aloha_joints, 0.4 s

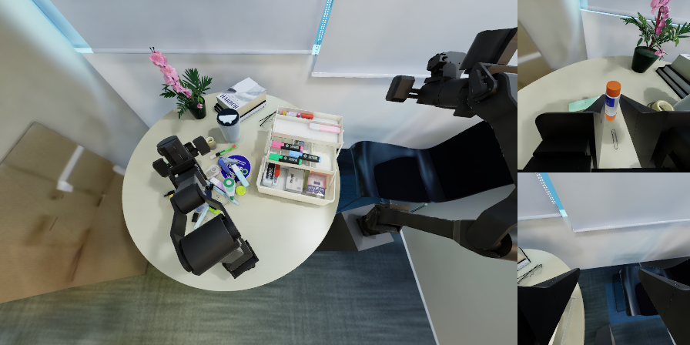R joints -22 70 74 -44 -1 1, 328 -360 285, 71 -27 -64, -38 -93 -2, 86. L joints 20 95 41 24 2 -3, 418 382 101, 82 27 -50, 35 -93 7, 18. Camera 12 182 652, 41 -10 -91, -23 -97 1
[0.355, 1.653, 0.721, 0.412, 0.037, -0.059, 0.21, -0.381, 1.223, 1.297, -0.776, -0.010, 0.020, 1.00]

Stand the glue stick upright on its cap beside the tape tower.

[0.270, 1.700, 0.616, 0.689, 0.000, -0.016, 0.13, -0.381, 1.223, 1.297, -0.776, -0.010, 0.020, 1.00]
